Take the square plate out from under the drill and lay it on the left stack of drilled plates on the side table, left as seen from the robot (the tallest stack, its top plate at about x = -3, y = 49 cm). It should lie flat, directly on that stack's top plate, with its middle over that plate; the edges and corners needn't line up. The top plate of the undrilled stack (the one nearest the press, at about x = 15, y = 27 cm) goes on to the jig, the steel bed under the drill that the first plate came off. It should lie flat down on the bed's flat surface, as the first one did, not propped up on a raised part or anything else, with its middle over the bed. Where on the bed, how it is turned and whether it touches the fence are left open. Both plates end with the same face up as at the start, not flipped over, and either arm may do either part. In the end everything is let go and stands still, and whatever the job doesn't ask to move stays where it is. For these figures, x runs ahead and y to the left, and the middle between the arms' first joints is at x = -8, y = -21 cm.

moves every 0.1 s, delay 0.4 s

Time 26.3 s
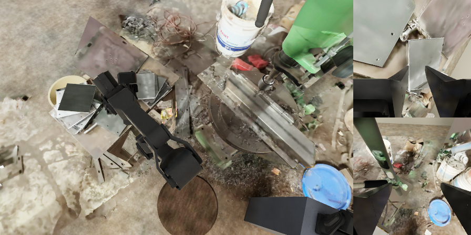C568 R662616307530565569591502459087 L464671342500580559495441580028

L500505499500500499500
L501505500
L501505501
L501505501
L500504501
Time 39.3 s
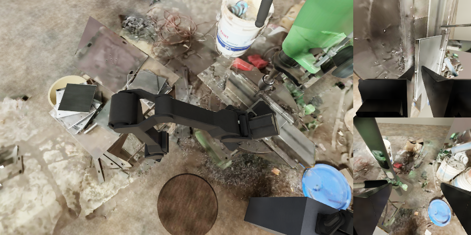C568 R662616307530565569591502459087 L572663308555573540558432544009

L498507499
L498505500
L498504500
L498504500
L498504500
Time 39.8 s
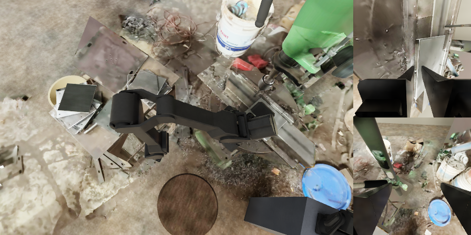C568 R662616307530565569591502459087 L571665308555573540558432545010

L498502500
hold
hold
L500500500
L502500502
L502500502
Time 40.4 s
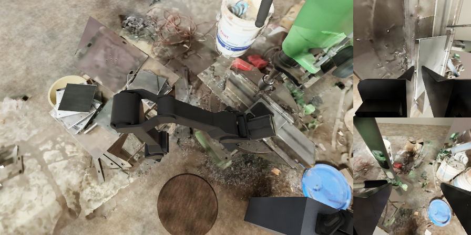C568 R662616307530565569591502459087 L571666308555574540558432545010

L502500502
L503500502
L503499502
L503499502
L503499502
L503499502
L503498501
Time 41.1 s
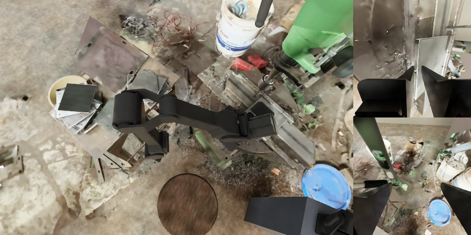C568 R662616307530565569591502459087 L572666309554574540559433545010

L500500500500500500506
L500500500
hold
hold
L501499501500500500514
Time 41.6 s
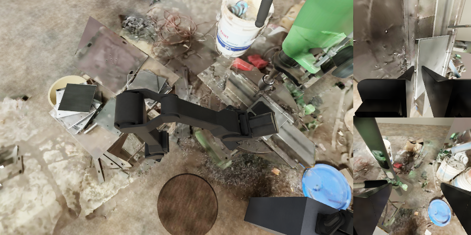C568 R662616307530565569591502459087 L572666309554575539559433546010

L501498501500500500512
L500497499500500500519
L498496497500500500508
L494492495500500499512
L491488494
L487482494500500500516
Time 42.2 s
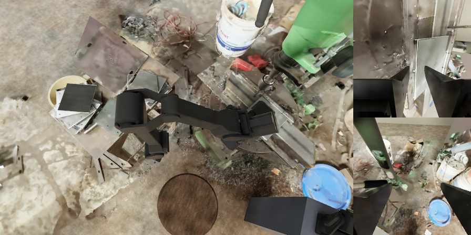C568 R662616307530565569591502459087 L572666309554575539559433546027

L485478495500500500512
L482474497500500500522
L480472498500500500515
L479470499500500500525
L479470499500500500515
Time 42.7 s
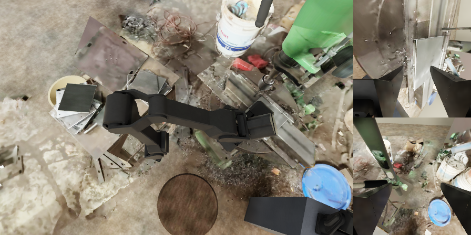C568 R662616307530565569591502459087 L569662307554574539559433545046

L487481499500500500508
L496493500
hold
hold
hold
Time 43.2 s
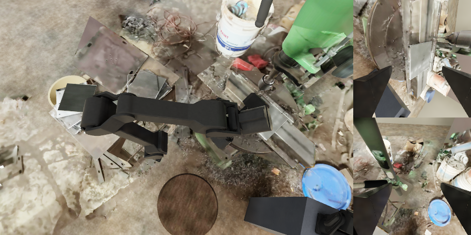C568 R662616307530565569591502459087 L559647306554574540559433545087

hold
hold
hold
hold
hold
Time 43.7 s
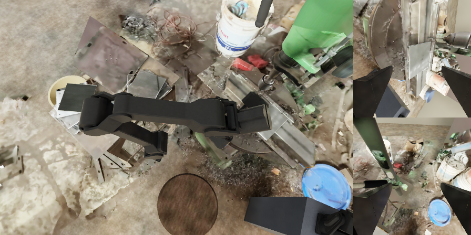C568 R662616307530565569591502459087 L558646306554574540559433545086

hold
hold
hold
hold
hold
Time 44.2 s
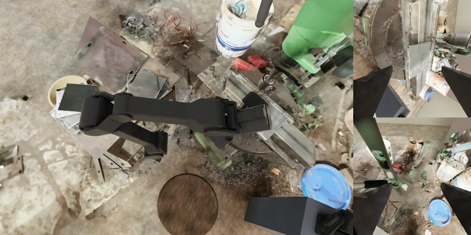C568 R662616307530565569591502459087 L558646306554574540559433545086

hold
hold
hold
hold
hold
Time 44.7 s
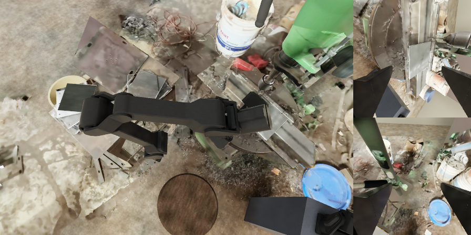C568 R662616307530565569591502459087 L558646306554574540559433545086

done
